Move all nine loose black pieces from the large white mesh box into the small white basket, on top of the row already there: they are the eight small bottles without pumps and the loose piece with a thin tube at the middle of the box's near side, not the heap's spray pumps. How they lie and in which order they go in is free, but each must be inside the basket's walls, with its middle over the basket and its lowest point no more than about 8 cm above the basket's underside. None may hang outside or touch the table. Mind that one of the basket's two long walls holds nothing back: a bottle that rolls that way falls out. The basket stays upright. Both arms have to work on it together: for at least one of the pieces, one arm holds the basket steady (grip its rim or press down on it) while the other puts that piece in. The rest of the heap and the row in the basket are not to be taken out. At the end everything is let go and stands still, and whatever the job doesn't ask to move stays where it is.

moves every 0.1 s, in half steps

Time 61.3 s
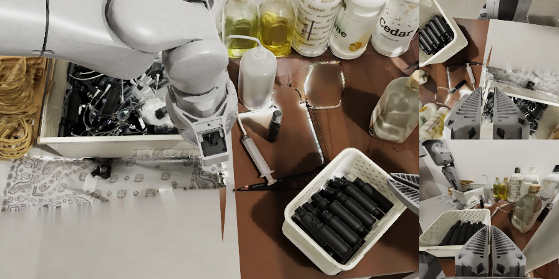C564 R581698329440552560573506568005e600638200 L497688347505599515402508481033e427557304

R500504498 L375504580505530505500
R499504496 L377512580505530505500
R499504496 L380524577503530505500
R499504496 L386532574503526505500
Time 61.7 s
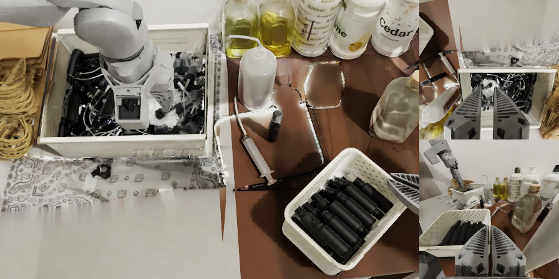C564 R581698329440552560573506568005e600638200 L473691364505598518400505503033e419558302

R499504496 L394542566503524505500e479544505
R501506496 L401546560501524506500e486548509
R501504498 L418546544499518504500
R500504498 L432540536499516502500
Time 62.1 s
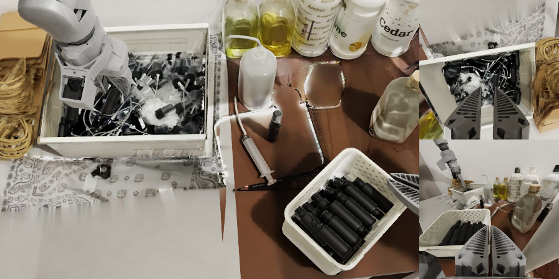C564 R581698329440552560573506568005e600638200 L454699377505598520402501519033e417565303

R499504496 L455528527500512500500
R499504496 L465520518500508502500
R499504496 L485512508
R499504496 L498506499
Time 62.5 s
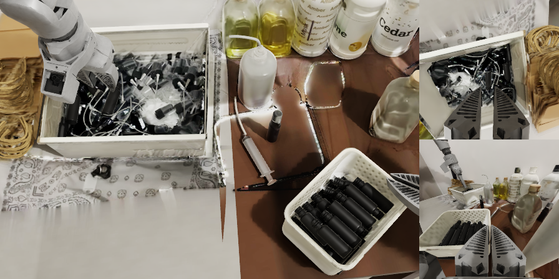C564 R581698329440552560573506568005e600638200 L448702381505598521403500523033e418568304

R500504498 L503504495
R500504498 L501502496
R499504496 L501502496
R499504496 L501502496
R499504496 L501502498
R501504496
R501504498
R500504498
R499504496
R499504496 L500520500
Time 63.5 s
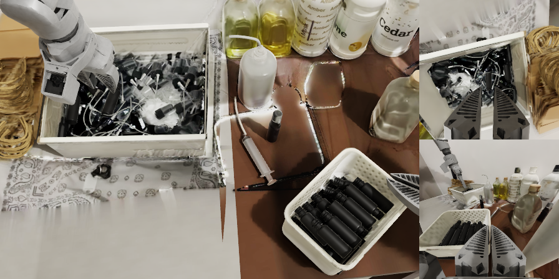C564 R581698329440552560573506568005e600638200 L448703380505598520403500524033e418569305

R499504496 L500540502
R499504496 L501560506
R500504498 L502570510
R501504498 L504562509
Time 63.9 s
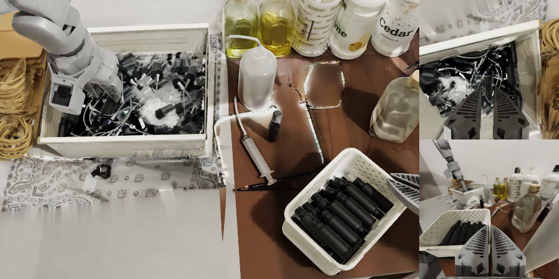C564 R581698329440552560573506568005e600638200 L448714381505598520403500524033e421575307

R499504496 L504548509
R499504496 L504534509
R500504498 L502528508
R500504498 L501516506500500500479
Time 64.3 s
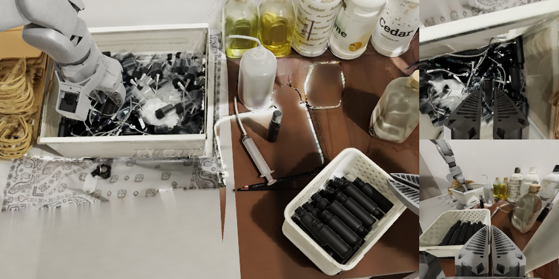C564 R581698329440552560573506568005e600638200 L449720382505598520403500524028e425580308

R499504496 L501506504500500500479
R499504496 L500500502500500500490
R500504498 L500500500500500500491
R501504498 L500500500500500500491
R499504496 L500500502500500500492
R499504496 L500498502
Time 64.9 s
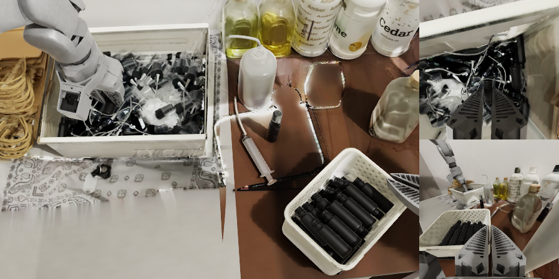C564 R581698329440552560573506568005e600638200 L449721383505598520403500524021e426581308

R500504498 L500498500
R500504498
R499504496
R499504496
R500504498
R501504498 L497478497
R499504496 L496456493
R499504496 L512422481500496498490
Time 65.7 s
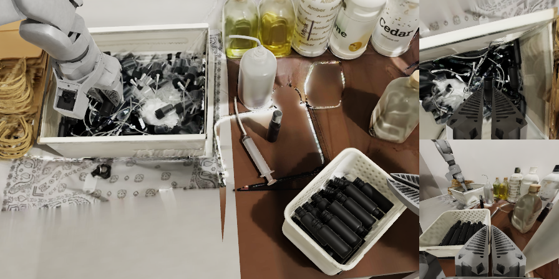C564 R581698329440552560573506568005e600638200 L449716380505598519403500523021e423577307

R500504498 L526402469501492496490
R500504498 L559406455502482491490
R499504496 L586420447501472487490
R499504496 L601430440501470487490
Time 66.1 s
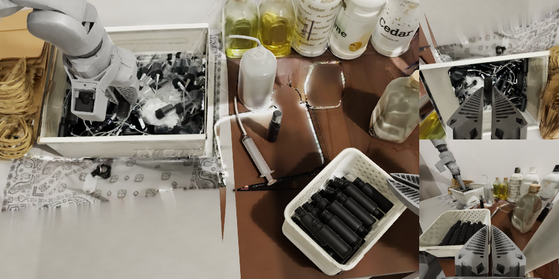C564 R581698329440552560573506568005e600638200 L462699370508598520401506510021e413567302

R500504498 L599432440501470487490e460486477
R501504498 L605440439501470487490e469498482
R499504496 L605456430499470486490
R499504496 L616470426499470486490
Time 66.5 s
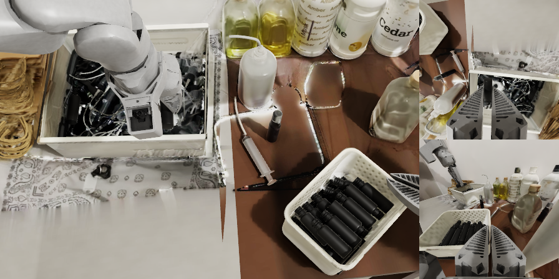C564 R581698329440552560573506568005e600638200 L484687357512597522402515489021e410565300

R500504498 L623478428499470488490
R500504498 L630492425497470488490
R499504496 L632502424497470488490
R499504496 L634506424499472488490
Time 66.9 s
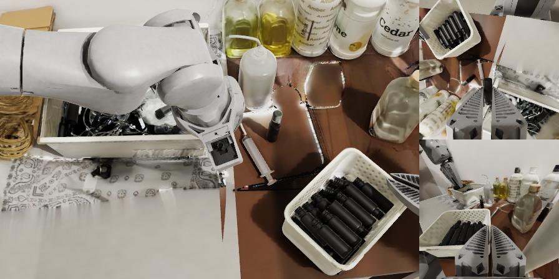C564 R581698329440552560573506568005e600638200 L509685345515595526408523468021e420568305

R500504498 L636508421499472488490
R500504498 L635508419497472488490e626526528
R499504496 L635508417495472489490e637524517
R499504496 L637502425499472488490
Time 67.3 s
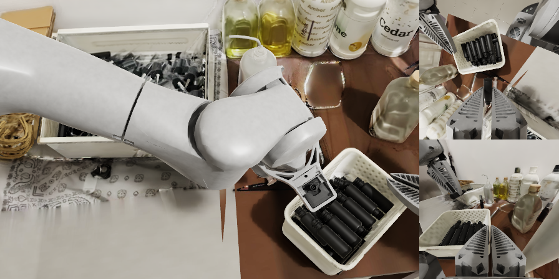C564 R581698329440552560573506568005e600638200 L536685331518594528419530450021e444574309

R500504498 L638502423499472488490
R501504498 L635508419497472488490
R499504496 L632512422497472486490
R499504496 L605540449498480490490
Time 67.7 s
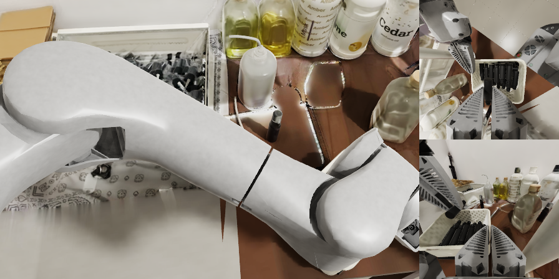C564 R581698329440552560573506568005e600638200 L561687319520593532433537435021e470583305

R500504498 L580566475499490494490e579556461
R500504498 L547572497
R499504496 L525564502
R499504496 L512548507
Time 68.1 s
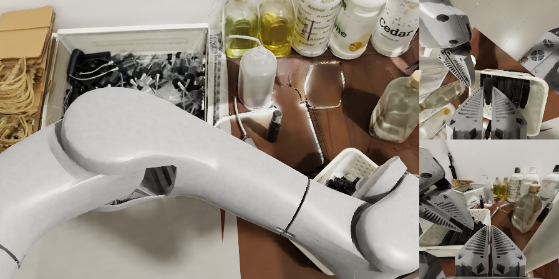C564 R581698329440552560573506568005e600638200 L569699319520592532436538433021e479592301

R500504498 L510536506
R501504498 L505518503498500500514
R499504496 L502508500498500500514
R499504496 L501502498500500500511e500514498
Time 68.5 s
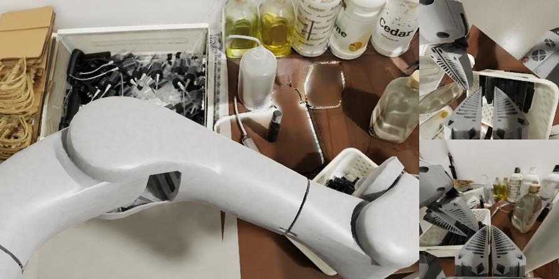C564 R581698329440552560573506568005e600638200 L570702320520592532436537433032e479594300

R500504498 Le500514498
R500504498 L501504494
R499504496
R499504496
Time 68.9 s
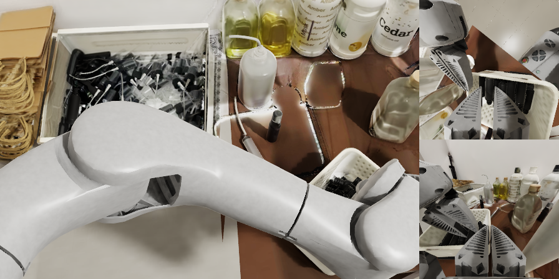C564 R581698329440552560573506568005e600638200 L570702320520593532435537433032e479596300

R500504498
R501504498
R499504496
R499504496
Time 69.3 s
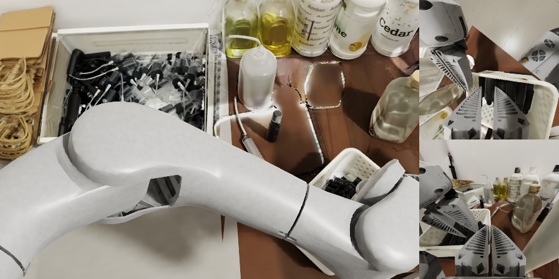C564 R581698329440552560573506568005e600638200 L570702319520593532436537433032e479596300

R500504498
R500504498 L495478495
R499504496 L489458488
R499504496 L463434498
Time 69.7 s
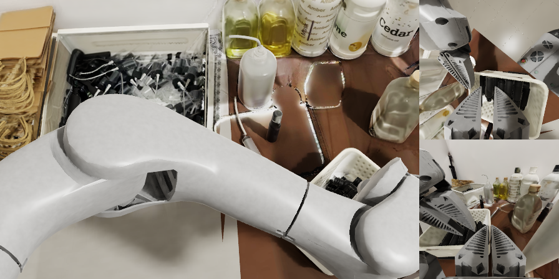C564 R581698329440552560573506568005e600638200 L569697318521593531436537433032e477593301

R500504498 L434420509500500502500
R501504498 L398442540497498507500
R499504496 L376472566498498511500
R499504496 L364492579496498511500
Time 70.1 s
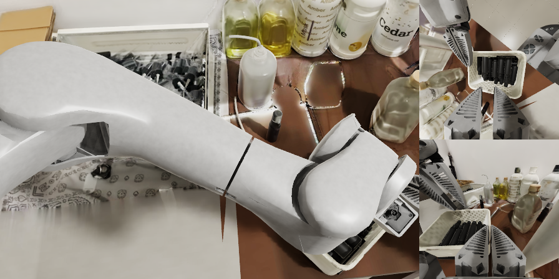C564 R581698329440552560573506568005e600638200 L549688325516594530435533432032e462583308

R500504498 L364496577496498511500
R500504498 L362500577496498511500e392448511
R499504496 L363500575496498509500e396444502
R499504496 L367492580498498509500
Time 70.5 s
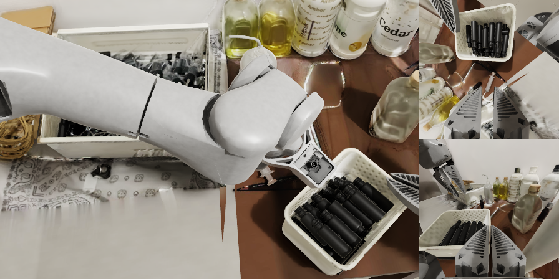C564 R581698329440552560573506568005e600638200 L523688340509596527433526430032e441575310

R500504498 L364494579496498509500
R501504498 L366496576494498510500
R499504496 L366496576496498509500
R499504496 L366498576496498511500
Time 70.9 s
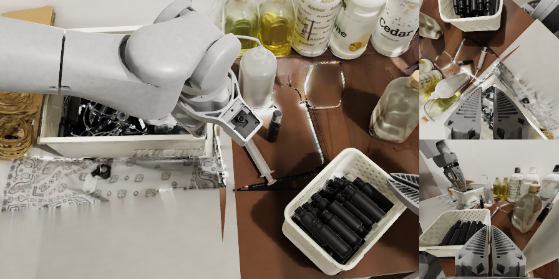C564 R581698329440552560573506568005e600638200 L497688354503597524432519429032e424569307

R500504498 L366502576496498511500e452466478
R500504498 L372510577496498509500e465476481
R499504496 L382514575497498507500
R499504496 L385530572497498507500
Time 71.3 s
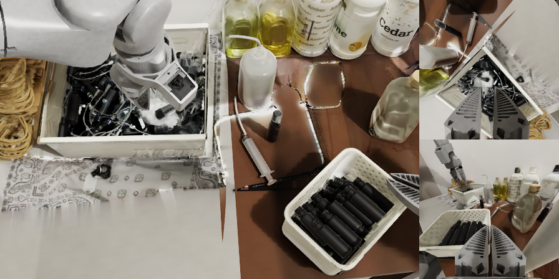C564 R581698329440552560573506568005e600638200 L472692369496598521432513427032e417566304

R500504498 L387540569497500507500
R501504498 L393544562496500507500
R499504496 L400544556496500507500
R499504496 L418540546497500507500
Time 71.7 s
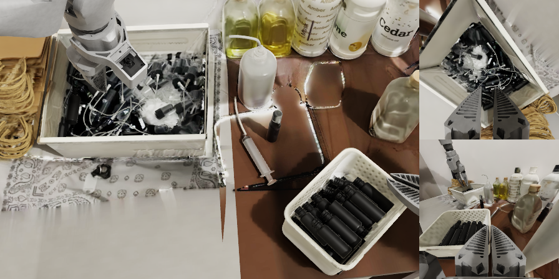C564 R581698329440552560573506568005e600638200 L450699382491598519433508427032e416571304

R500504498 L434536536497500505500
R500504498 L454526525
R499504496 L465520518497500503500
R499504496 L483512508e518502506
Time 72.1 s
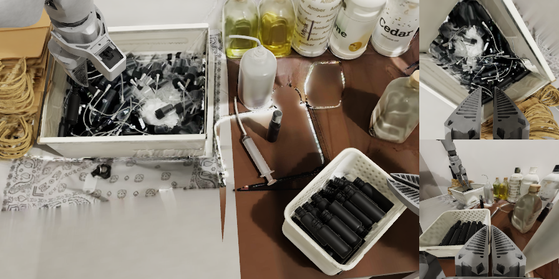C564 R581698329440552560573506568005e600638200 L441704387488598518433505426032e419575306

R500504498 L498506500
R501504498 L506498501
R499504496 L507498503
R499504496 L506498501
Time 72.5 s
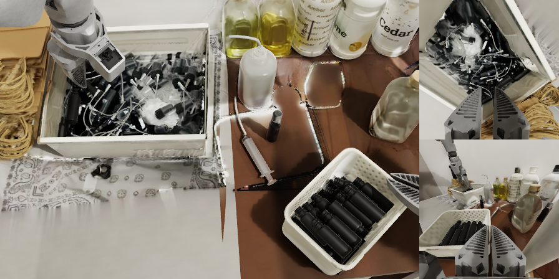C564 R581698329440552560573506568005e600638200 L440704387488598517433505426032e420575306

R500504498 L506498499
R500504498
R499504496
R499504496
R500504498
R501504498 L497520505
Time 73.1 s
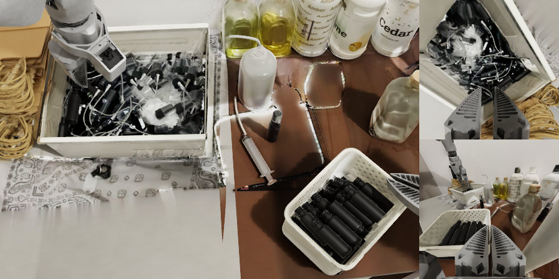C564 R581698329440552560573506568005e600638200 L441704387488598517433505426032e421575307

R499504496 L494540508
R499504496 L492564508
R500504498 L490574509
R500504498 L493566506
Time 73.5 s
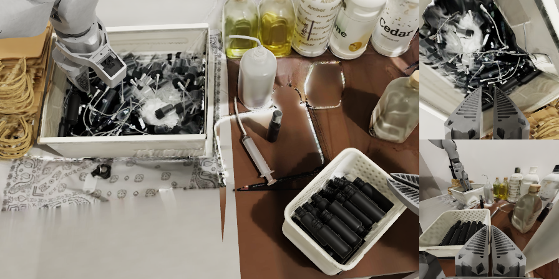C564 R581698329440552560573506568005e600638200 L439715390489598518433505426032e425582308

R499504496 L494554501
R499504496 L496540501
R500504498 L496532501
R501504498 L498518500500502500479
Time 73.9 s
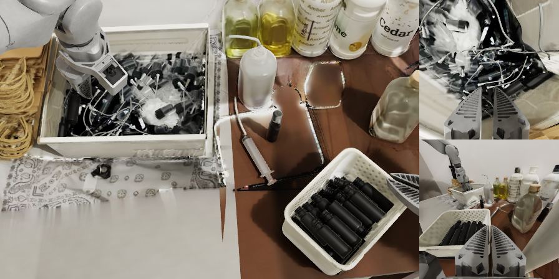C564 R581698329440552560573506568005e600638200 L439722391489598517433505426027e429588309

R499504496 L500508498500502500479
R499504496 L498504499500500502490
R500504498 L496504499500500502491
R500504498 L496502499500500500492
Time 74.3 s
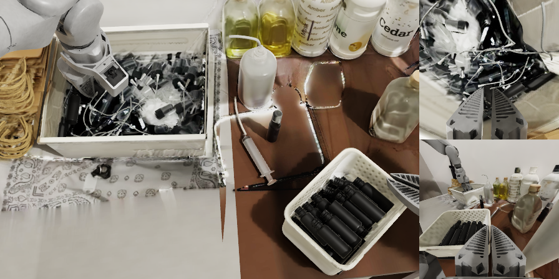C564 R581698329440552560573506568005e600638200 L439722391489598518432506427021e429588309

R499504496 L496502499500500500492
R499504496 L496502499
R500504498
R501504498
R499504496
R499504496 L503480495
R500504498 L506458492
R500504498 L519424483
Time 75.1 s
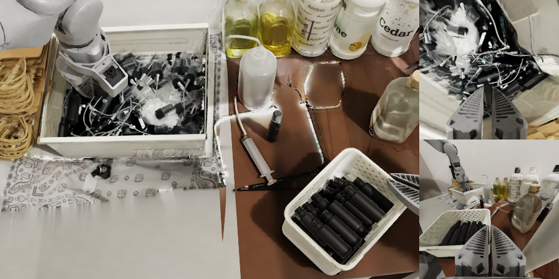C564 R581698329440552560573506568005e600638200 L440718388489598517432505427021e425584308

R499504496 L531402476
R499504496 L560406459503500495490
R500504498 L586418445503500493490
R501504498 L598426436503500493490
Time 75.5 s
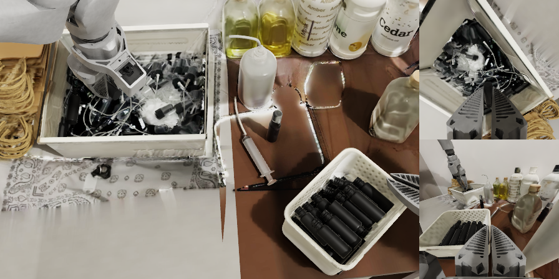C564 R581698329440552560573506568005e600638200 L453702378491598517432507427021e418571305

R499504496 L598430436503500493490
R499504496 L598434434501502494490
R500504498 L600436434501502494490
R500504498 L605448430501500494490
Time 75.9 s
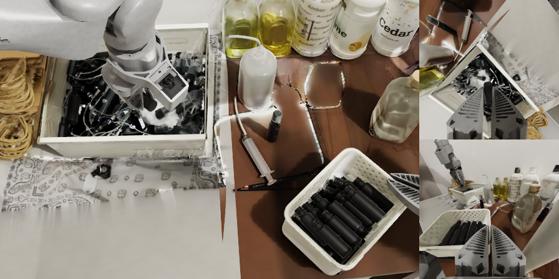C564 R581698329440552560573506568005e600638200 L473690364496598518432510428021e419564304

R499504496 L610458427501500494490
R499504496 L615474422501502496490
R500504498 L619484419501502496490
R501504498 L624494416501502494490
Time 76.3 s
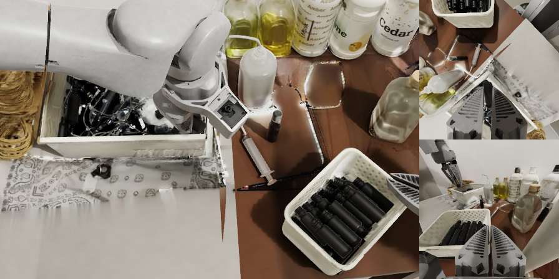C564 R581698329440552560573506568005e600638200 L496685349500598519432514428021e428562306

R499504496 L624502416501502494490e580504516
R499504496 L624504414499504494490e588508515
R500504498 L624500416501504494490
R500504498 L626502413501502494490
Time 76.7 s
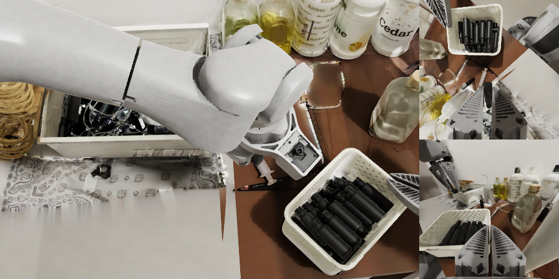C564 R581698329440552560573506568005e600638200 L521685334505598520432518429021e444564308

R499504496 L625506409499502494490
R499504496 L625504411499504494490
R500504498 L623504412499504494490
R501504498 L621506412499502494490
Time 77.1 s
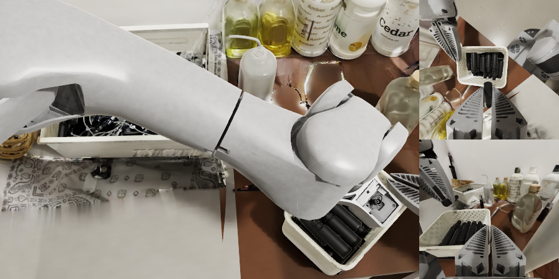C564 R581698329440552560573506568005e600638200 L545685318509598520432521430021e463570306

R499504496 L618508415499502494490
R499504496 L594532437
R500504498 L573556461
R500504498 L542564484
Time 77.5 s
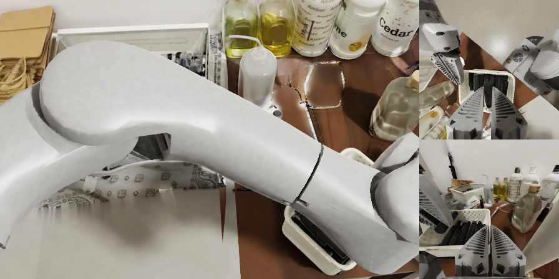C564 R581698329440552560573506568005e600638200 L561693309511597519432522430021e479578301

R499504496 L525558494
R499504496 L513544501
R500504498 L511534502
R501504498 L506518501500500498514
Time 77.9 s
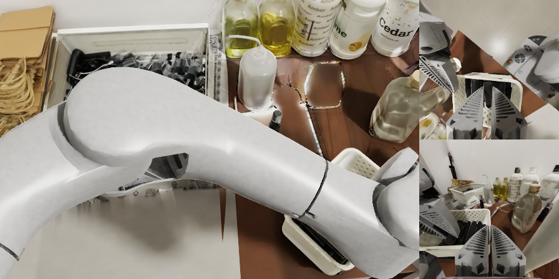C564 R581698329440552560573506568005e600638200 L564701309511598519432522430022e482583300

R499504496 L503506497500500498514
R499504496 L502498500500500500511
R500504498
R500504498
